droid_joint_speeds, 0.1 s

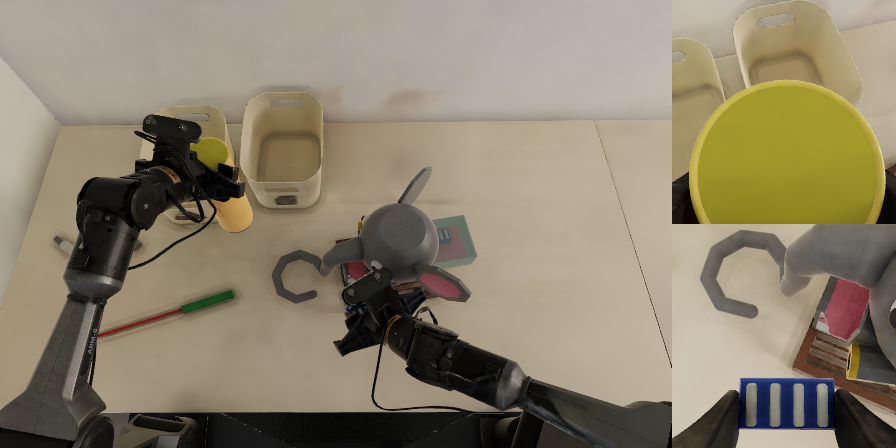R joints 64 75 -50 -25 37 45, 201 -29 182, 45 34 -82, 55 -84 -4, 48. L joints -11 82 -84 -6 53 8, 391 214 331, 66 -17 -73, -25 -97 0, 66. Camera 21 8 915, 42 1 -91, 0 -100 -1

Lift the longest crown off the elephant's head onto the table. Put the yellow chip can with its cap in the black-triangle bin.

[0.23, 0.22, 0.10, -0.37, -0.13, 0.55, 0.56, 0.34, 0.30, -0.32, -0.04, 0.04, 0.04, 0.37]
